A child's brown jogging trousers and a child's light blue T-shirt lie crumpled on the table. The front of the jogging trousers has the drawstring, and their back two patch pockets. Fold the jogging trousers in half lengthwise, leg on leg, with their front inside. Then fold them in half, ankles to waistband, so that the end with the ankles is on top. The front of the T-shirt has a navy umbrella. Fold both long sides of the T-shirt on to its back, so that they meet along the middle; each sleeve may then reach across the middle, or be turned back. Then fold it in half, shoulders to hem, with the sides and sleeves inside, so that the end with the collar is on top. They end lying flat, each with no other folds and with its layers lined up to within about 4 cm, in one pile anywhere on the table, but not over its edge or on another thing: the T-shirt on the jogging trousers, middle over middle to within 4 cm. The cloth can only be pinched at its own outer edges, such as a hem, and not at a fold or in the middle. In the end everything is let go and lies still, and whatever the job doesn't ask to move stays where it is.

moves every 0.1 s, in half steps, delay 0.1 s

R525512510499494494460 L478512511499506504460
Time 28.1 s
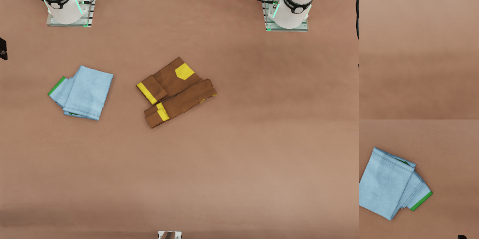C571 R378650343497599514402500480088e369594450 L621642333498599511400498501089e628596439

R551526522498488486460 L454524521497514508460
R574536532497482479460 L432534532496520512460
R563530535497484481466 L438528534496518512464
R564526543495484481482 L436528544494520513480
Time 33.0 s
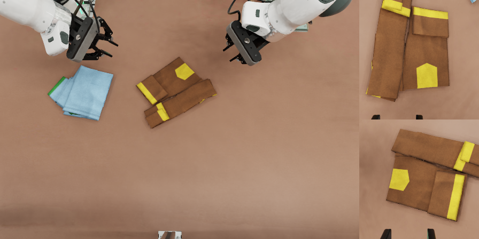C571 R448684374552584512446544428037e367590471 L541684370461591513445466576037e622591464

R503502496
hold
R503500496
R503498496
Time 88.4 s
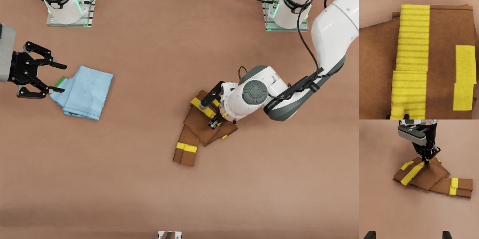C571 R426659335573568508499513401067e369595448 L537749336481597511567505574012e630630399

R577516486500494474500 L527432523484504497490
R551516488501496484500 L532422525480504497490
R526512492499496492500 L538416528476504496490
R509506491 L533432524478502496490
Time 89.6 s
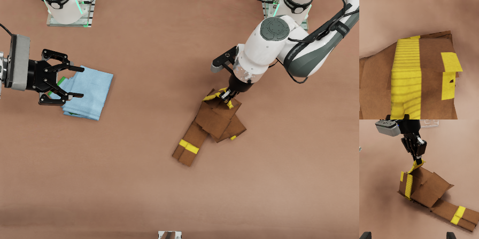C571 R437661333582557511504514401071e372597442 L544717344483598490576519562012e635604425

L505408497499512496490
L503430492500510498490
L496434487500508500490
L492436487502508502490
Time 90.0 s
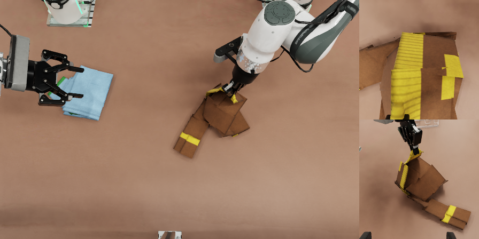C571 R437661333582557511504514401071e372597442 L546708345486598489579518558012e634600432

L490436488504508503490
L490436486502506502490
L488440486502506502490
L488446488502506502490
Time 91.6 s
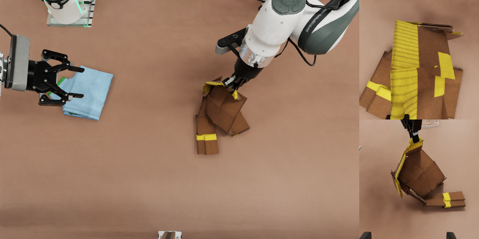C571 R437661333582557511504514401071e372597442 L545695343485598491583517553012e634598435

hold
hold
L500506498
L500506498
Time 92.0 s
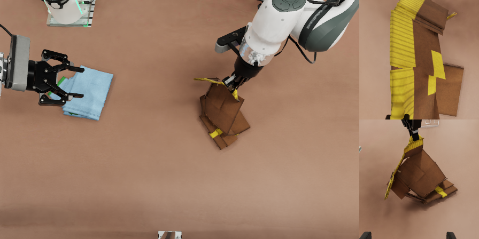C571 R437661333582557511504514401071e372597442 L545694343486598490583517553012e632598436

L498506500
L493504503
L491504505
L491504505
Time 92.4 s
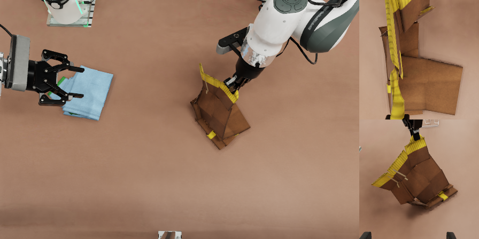C571 R437661333582557511504514401071e372597442 L545694343486599490583517554012e632598436

L493502503
L496502501
hold
hold
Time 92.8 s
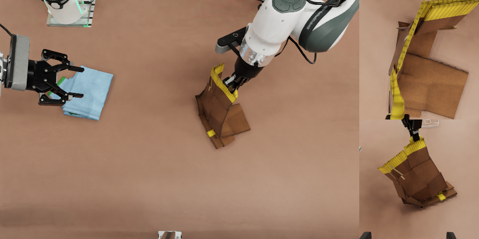C571 R437661333582557511504514401071e372597442 L545694343486599490583517553012e632598436

hold
L496502501
L496502501
hold
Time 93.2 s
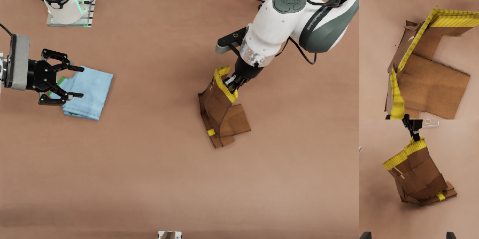C571 R437661333582557511504514401071e372597442 L545694343486599491583517553012e632598436

hold
hold
hold
hold
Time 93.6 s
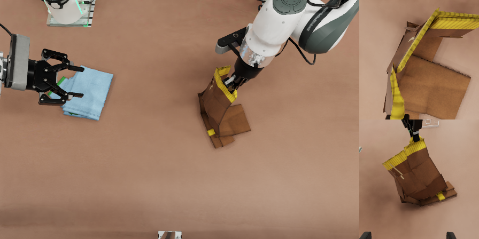C571 R437661333582557511504514401071e372596442 L544694343485598491583517553012e633598435

hold
R529492497495504495500 L499474494500502498490
R558482495489508490500 L498448488
R578478496484508487500 L496430485501504496490
R591476503482508487500 L496416485501506494490
R593474503480508487500 L496410489501508494490
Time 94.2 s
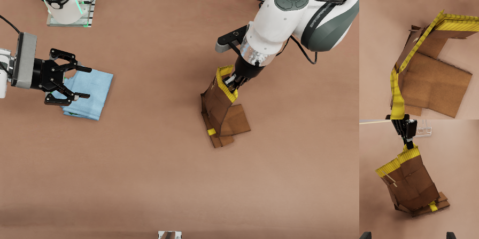C571 R445658332585553506500510401071e373596444 L544689341486599491583517553012e632598435

R586474504480508485500 L495412491501508494490
R556484503484504489500 L496406489503508494490
R526494502489500494500 L496402487503508494490
R504500501492498499500 L498414489503506496490
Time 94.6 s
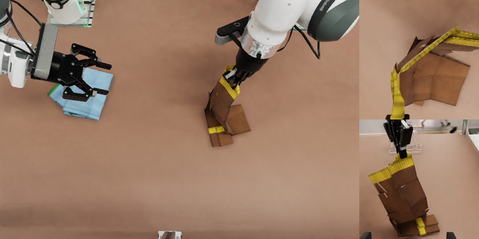C571 R457655332588548498496504400071e374595447 L543677339488599491585515551012e631598435

R498500498492498499500 L498414486503506496490
R499500496492498499500 L499412484503508496490
R498500498494498499500 L499422484503508496490
L499416480500508498490
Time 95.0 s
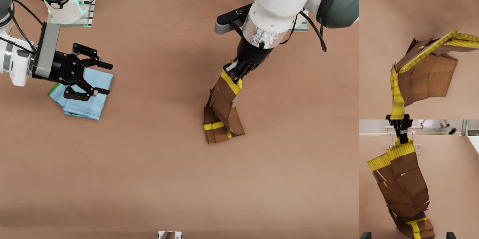C571 R458655332588548498496502400071e374595448 L542664338489599491586513550012e629599434

L500412476496508497490
L504424476494508497490
L504418472492508497490
L505414470490508496490
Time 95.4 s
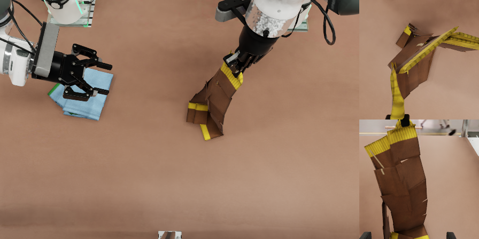C571 R457655332588547497497500400071e374595448 L540653336488599491587515547012e627600432

L507422471491508494490
L507418469491508494490
L507420469493508495490
L505424470492506497490
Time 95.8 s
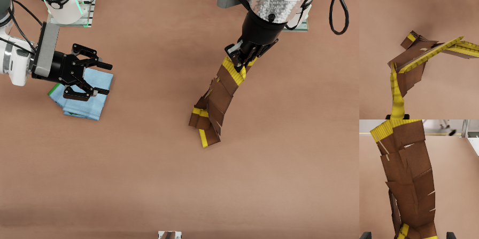C571 R458655332588547497497500400071e374595448 L539642334488599488589516544012e625601429

L506444475494504497490
L508454477494504497490
L510460477494504497490
L512460478495504495490
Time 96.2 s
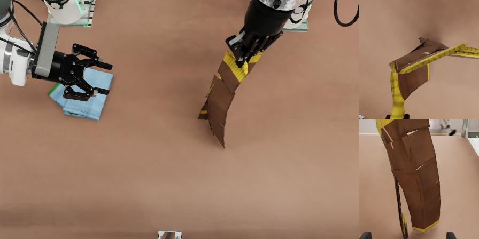C571 R458655332588547497497500400071e374595448 L538633332487598486589517542012e622603426

L511462480495504495490
L511466482495504495490
L511470482494502497490
L513472482495502495490
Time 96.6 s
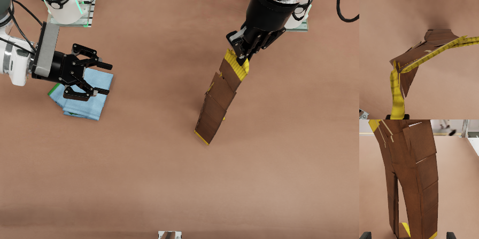C571 R458655332588547497497500400071e374595448 L537629331487598485590518540012e620605424

L513472482495502495490
L513472484495502495490
L512478486495502495490
L514486486497500495490
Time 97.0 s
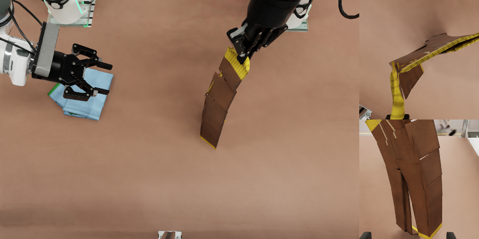C571 R458655332588547497497500400071e374595448 L537626330487598485590519539012e618606423

L516490486497500495490
L516492486497500495490
L516492486495500495490
L516492488495500493490
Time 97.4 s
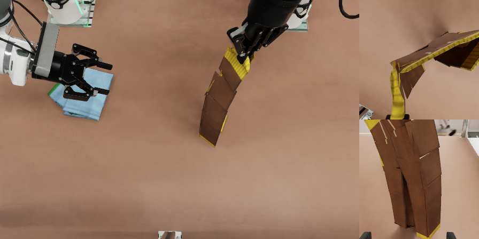C571 R458655332588547497497500400071e374595448 L537626330486598485590519539012e617606423

L513492492497500495490
L507494497
hold
hold
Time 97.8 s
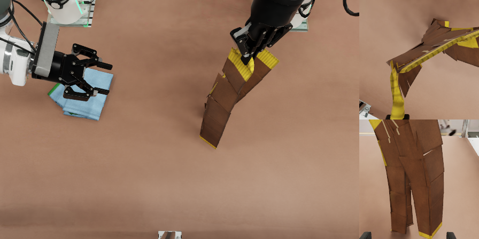C571 R458655332588547497497500400071e374595448 L539624329489598483590517539012e617606422

hold
hold
hold
hold
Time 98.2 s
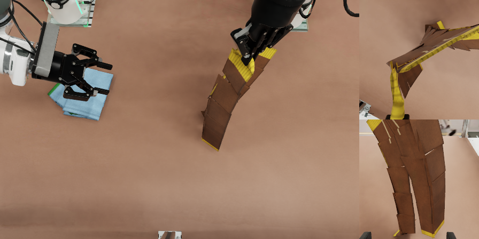C571 R458655332588547497497500400071e374595448 L539625328489598483590517539012e617607422

hold
hold
hold
hold
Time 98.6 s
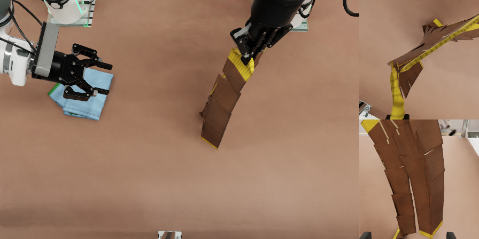C571 R458655332588547497497500400071e374595448 L539625328488598483591517539012e617606422

hold
hold
hold
hold
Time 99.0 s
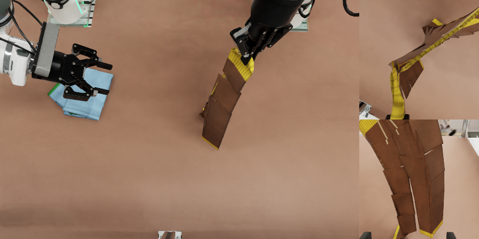C571 R458655332588547497497500400071e374595448 L539625328488598483591517539012e617606422

hold
hold
hold
hold
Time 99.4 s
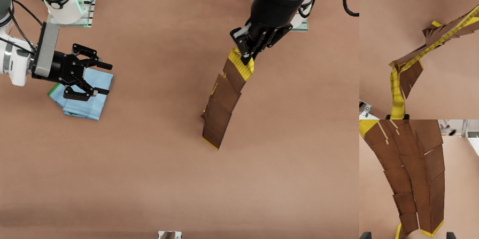C571 R458655332588547497497500400071e374595448 L539625328488598483591517539012e617606422

hold
hold
hold
hold
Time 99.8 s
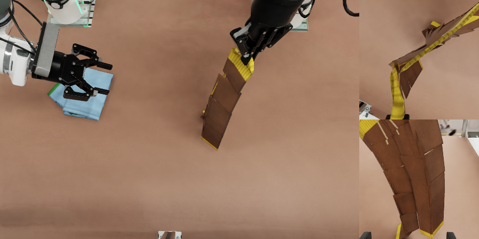C571 R458655332588547497497500400071e374595448 L539625328488598483591517539012e617606422

hold
hold
hold
hold
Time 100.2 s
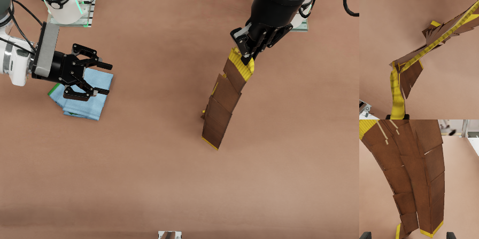C571 R458655332588547497497500400071e374595448 L539624328488598483590517539012e617606422

hold
hold
hold
hold
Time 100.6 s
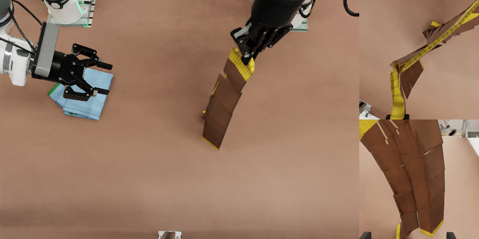C571 R458655332588547497497500400071e374595448 L539624328488598483590518539012e617606422

hold
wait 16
R501492506508500499500 L502500502500498500490
R502484514514500500500 L501498504500494500490
R503476519520500501500 L505496509502486500490
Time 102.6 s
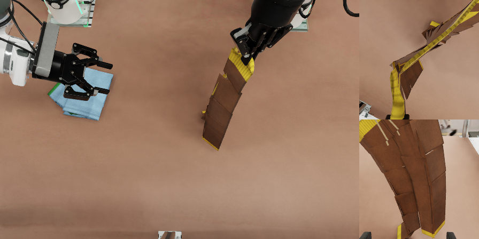C571 R458654333588547498497503400071e374595448 L539625328489598483590517539012e617606422

R501472518522500504500 L508492513504480501490
R499472518523500506500 L513488522506470501490
R497476516525500508500 L516484529508464501490
R497478516525500508500 L519476535508454501490
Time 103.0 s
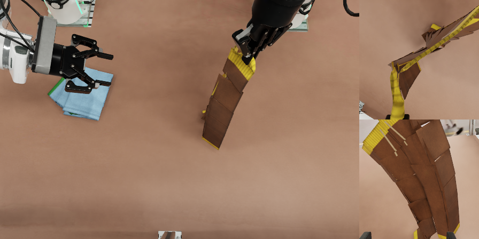C571 R459650337589546504496515401071e373594449 L540625330490598484586517549012e617606423

R498480514525498508500 L520472542510448502490
R498480514523498508500 L521470544512446504490
R496480514523498508500 L519468546512444504490
R496482512523498508500 L517468547513444506490
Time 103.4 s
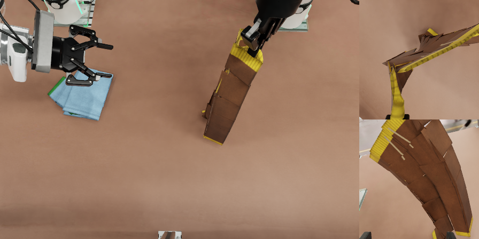C571 R460645341588546510496528404071e373594449 L543623334494599486570514570012e617605425

R496482512525498510500 L514468549513444506490
R496484512525500510500 L512470551513444508490
R498484510525500510500 L512470551513444508490
R498484510523500510500 L512472549511444506490
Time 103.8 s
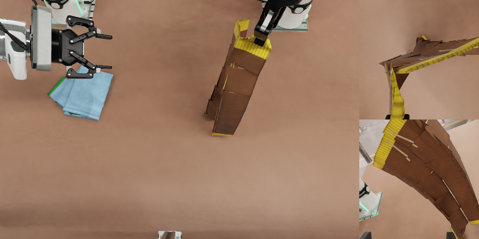C571 R461641345587546516496541409071e373594449 L546621340497599490546510588012e616604427

R498484510522498512500 L515472547508444501490
R497486508522498512500 L512474549508444499490
R497484508524498512500 L510474550507444497490
R497486506524498512500 L508474550507444497490
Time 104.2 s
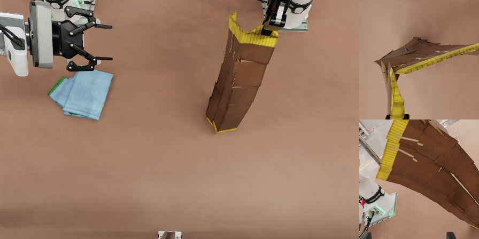C571 R461637349586545522495552415071e373594449 L550620345501600493519507598012e616602429

R497488504524498512500 L508474550506444499490
R500490502522498512500 L508474548506446499490
R500492500522498512500 L510476548506446499490
R502492498524498512500 L510476548506448499490
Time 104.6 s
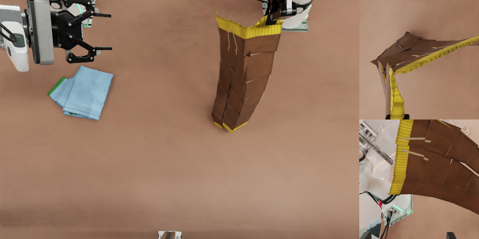C571 R462632354585544529494563422071e373594449 L552618351507600496489505599012e614602430

R502492498525498510500 L508478548506450499490
R502500490517498509500 L505478545506454499490
R499508482509498508500 L503478541506458501490
R500512478503498505500 L500478538506464503490
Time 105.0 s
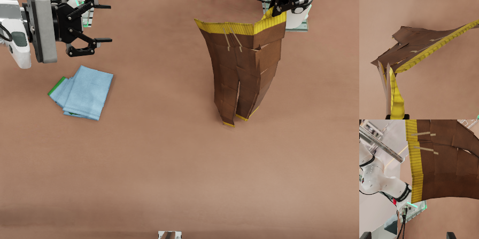C571 R462629357584543534492571430071e373594448 L555617356512599500464504593012e612602431

R500514476 L499480534506470503490
R500514476 L497482530505476505490
R500514478 L494484527505480505490
R499512480 L492484523505486505490
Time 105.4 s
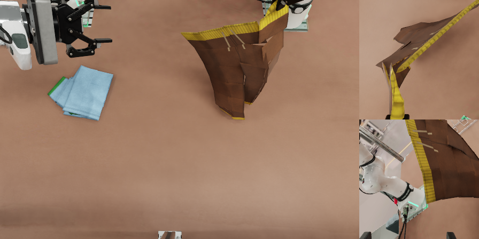C571 R462629356583543534492571431071e374595447 L556617359514599503450504586012e611602431

R499510484 L493484521503490505490
R499506492 L489486518503494507490
L487488516503496507490
R497498504 L488488514503498507490
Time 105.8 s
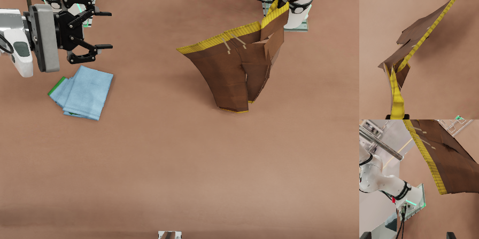C571 R462631354583544535491572431071e375596444 L557616360514599504445505583012e611602431

R499496506 L488488514503500507490
R499498506 L488488514505500507490
R499498506 L490488513503500507490
R499498506 L494490509
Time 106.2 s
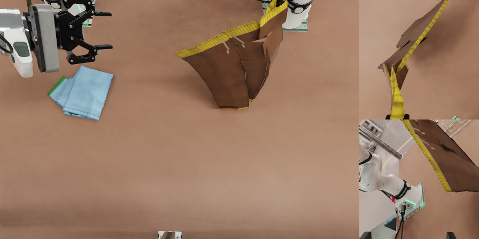C571 R462631353582544535491571430071e375596444 L556616361513599505444503583012e611602431

R499498506 L495494503
R499498506
R499498506
R499498506
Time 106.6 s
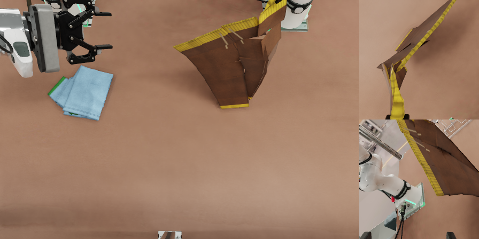C571 R462631353582544535491571430071e375596444 L555614362511599505444501583012e610602431

R499500506
R499502504
R499502504
R499504504
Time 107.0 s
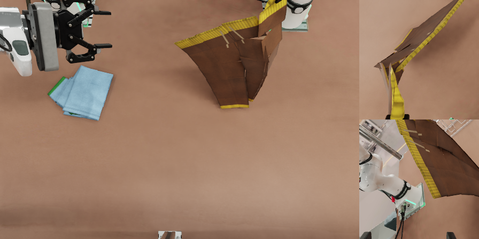C571 R462630354582544535491571430071e375596444 L555614362511599505444501583012e610602431

hold
hold
hold
hold
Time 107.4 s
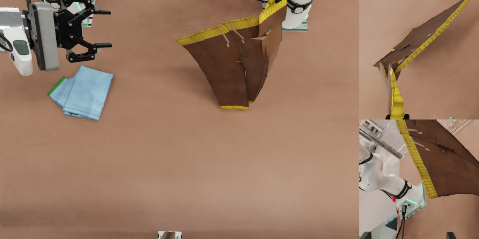C571 R462631355582544535491572431071e374596445 L555614362511599506444501583012e610602431

R503500496
R503500496
R503500496
R503500496
